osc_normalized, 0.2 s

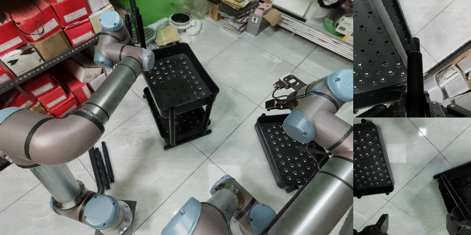R 375 -359 599, 45 1 -89, -2 100 0, 88. L 721 293 558, 52 2 -85, -9 100 -3, 27. Camera -97 14 1209, 55 3 -83, 6 -100 0

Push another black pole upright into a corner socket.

[0.000, 0.000, 0.000, 0.000, 0.000, 0.000, -1.00, 0.270, -0.209, 0.117, 0.015, -0.158, 0.021, 1.00]
